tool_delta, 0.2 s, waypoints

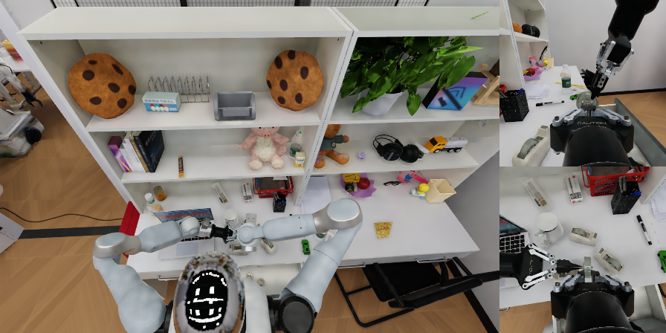R 23 1107 481, 3 93 35, 100 0 -7, 15. L 4 1128 497, 96 26 -7, -8 0 -100, 3. Camera 1288, 1 75 66, 100 -2 0

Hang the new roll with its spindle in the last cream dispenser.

R500500500500500500485 L500500500500500500515
